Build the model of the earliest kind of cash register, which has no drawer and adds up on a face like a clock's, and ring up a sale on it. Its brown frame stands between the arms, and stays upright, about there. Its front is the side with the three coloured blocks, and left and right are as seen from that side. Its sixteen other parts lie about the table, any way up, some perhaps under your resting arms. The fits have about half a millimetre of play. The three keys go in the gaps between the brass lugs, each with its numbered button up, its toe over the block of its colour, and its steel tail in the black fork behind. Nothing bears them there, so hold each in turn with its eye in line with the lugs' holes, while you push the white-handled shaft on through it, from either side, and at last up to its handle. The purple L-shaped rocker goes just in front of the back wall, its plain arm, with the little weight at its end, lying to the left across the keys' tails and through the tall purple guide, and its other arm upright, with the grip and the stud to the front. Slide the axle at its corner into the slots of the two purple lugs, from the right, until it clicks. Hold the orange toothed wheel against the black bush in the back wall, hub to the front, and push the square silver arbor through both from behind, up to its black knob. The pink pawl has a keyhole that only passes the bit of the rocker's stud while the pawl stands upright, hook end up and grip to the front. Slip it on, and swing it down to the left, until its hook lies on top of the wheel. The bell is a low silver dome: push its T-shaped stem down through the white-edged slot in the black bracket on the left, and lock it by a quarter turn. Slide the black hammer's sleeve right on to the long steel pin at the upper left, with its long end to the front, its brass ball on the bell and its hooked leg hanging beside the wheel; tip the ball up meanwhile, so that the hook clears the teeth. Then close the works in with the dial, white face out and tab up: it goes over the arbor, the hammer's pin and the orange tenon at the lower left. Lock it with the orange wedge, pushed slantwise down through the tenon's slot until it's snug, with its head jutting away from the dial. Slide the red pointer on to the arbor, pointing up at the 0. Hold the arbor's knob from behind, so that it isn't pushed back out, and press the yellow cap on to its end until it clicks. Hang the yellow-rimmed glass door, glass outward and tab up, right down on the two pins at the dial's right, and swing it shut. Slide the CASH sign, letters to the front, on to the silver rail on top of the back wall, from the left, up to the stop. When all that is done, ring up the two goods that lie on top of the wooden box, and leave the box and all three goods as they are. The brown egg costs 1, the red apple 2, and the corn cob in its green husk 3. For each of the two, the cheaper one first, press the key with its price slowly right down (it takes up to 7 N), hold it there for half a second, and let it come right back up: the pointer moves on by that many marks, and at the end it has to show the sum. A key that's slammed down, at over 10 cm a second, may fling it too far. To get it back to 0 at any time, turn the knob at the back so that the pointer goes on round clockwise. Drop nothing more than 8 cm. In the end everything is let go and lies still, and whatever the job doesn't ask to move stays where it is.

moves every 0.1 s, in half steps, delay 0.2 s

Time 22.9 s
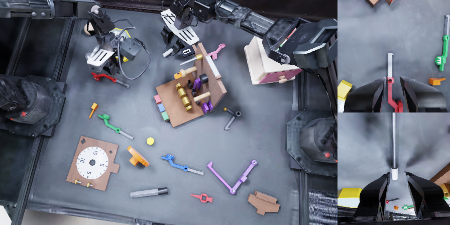C576 R499675350478595480562498422027 L456669322509591460542533585018

R478430493504500501500
R479426478507496505500
R477414470510492506500
R480398465513492512540
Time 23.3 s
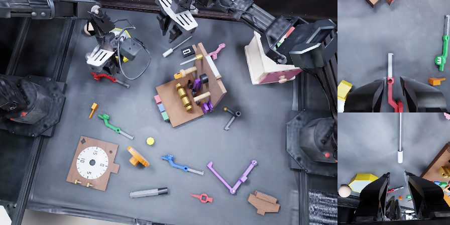C576 R496662353478596482559498419027 L456669322509591460542533585018

R486388464514492515540
R490390461514490515526
R493424469510492510507
R495428466510492508500
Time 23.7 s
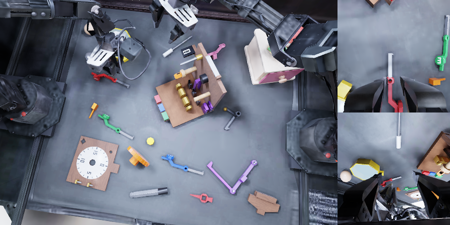C576 R494648349473595486562506422063 L456669322509591460542533585018

R498420462510492510500
R501408457513490514500
R500428463510492510500
R502430463510492510500
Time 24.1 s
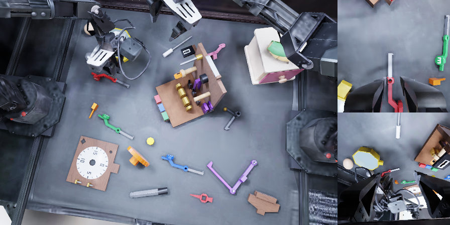C576 R494637345469595489564512425066 L456669322509591460542533585018

R505428458510490510500
R508414453513490514500
R504434460510492510500
R507438458510492510500
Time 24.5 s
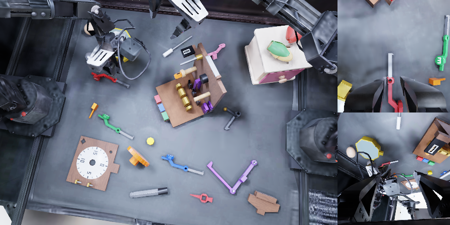C576 R494626340464593493567520428066 L456669322509591460542533585018

R513436456510490510500
R515422448511490512500
R509442457508490509500
R513446458508492509500
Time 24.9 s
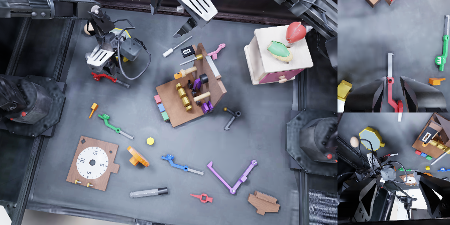C576 R496615334459591496568527432066 L456669322509591460542533585018

R519444455510490510500
R523428448513488514500
R515450458510492510500
R517454455510490508500
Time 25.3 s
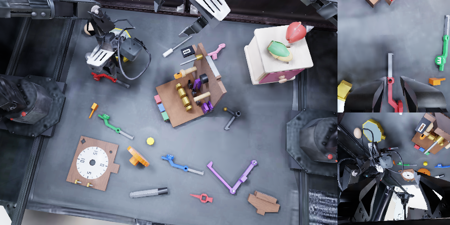C576 R499605328454589499569534436066 L456669322509591460542533585018

R524452450512488508500
R522456452512486508500
R523460448514484507500
R526468449518480506500
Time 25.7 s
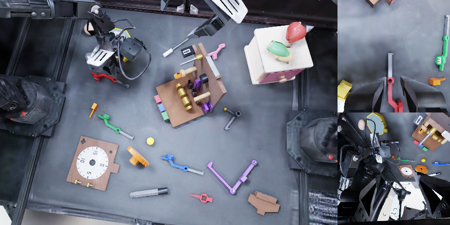C576 R503596321450586502570542442066 L456669322509591460542533585018

R524478450521478504500
R516490451521474502500
R508508461522472495500
R503520469523472491500
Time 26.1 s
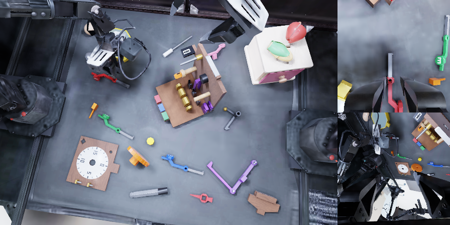C576 R508590313446584505574550455066 L456669322509591460542533585018

R497536476524468489500
R489546480525466484500
R487556486525466482500
R483560487524466480500
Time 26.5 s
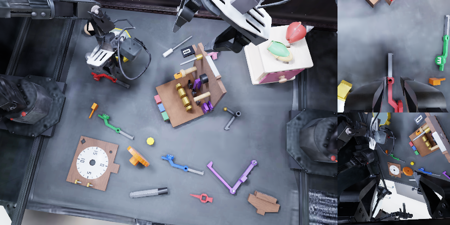C576 R509593309449586507583551477066 L456669322509591460542533585018

R483566487522466479500
R483566487524464478500
R483568487522464479500
R483564487522464479500
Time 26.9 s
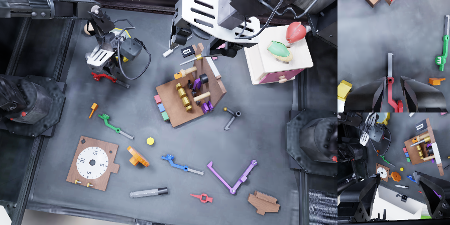C576 R508600307456589511590544502066 L456669322509591460542533585018

R488548490515476484500
R490542490513478485500
R492542490513476485500
R492542490512476487500
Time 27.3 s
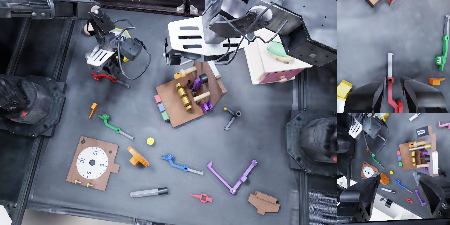C576 R506608306463592513591534523066 L456669322509591460542533585018

R492532491508484490500
R492528490509486492500
R492528491508486490500
R494528489506486490500
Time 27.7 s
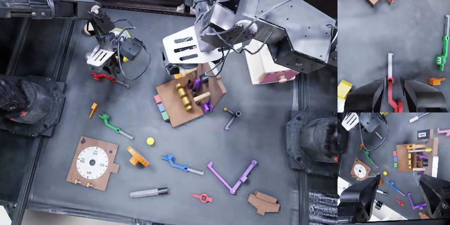C576 R506612305467593515590527534066 L456669322509591460542533585018

R494528489506486490500
R494528491509486492500
R494528489509486492500
R494524491505490493500
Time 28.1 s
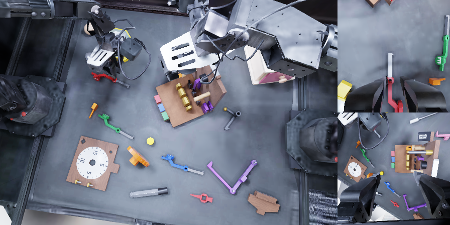C576 R505615305469594516588522542066 L456669322509591460542533585018

R494518493503494495500
R494514493
R496512493
R496512493
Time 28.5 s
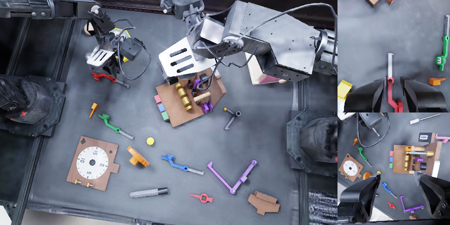C576 R505617304471594518587519546066 L456669322509591460542533585018

R496512493
R497510495
R497504497
R500504498
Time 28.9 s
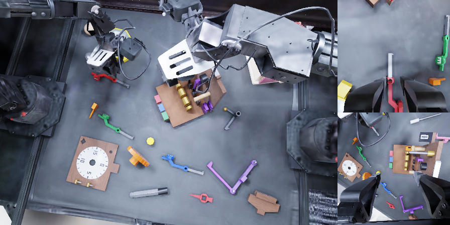C576 R505618303471594518587518547066 L456669322509591460542533585018

hold
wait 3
R498514498507488494500
R494532493514474487500
R496540489517466482500
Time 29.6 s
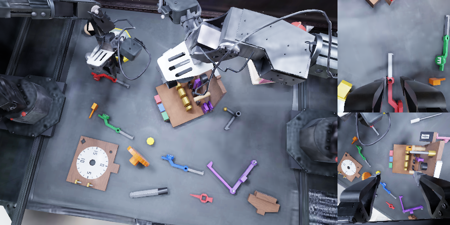C576 R505618303472594518586517548066 L456669322509591460542533585018

R496540489516464480500
R498540490516466480500
R498540492516466480500
R498540490516466480500
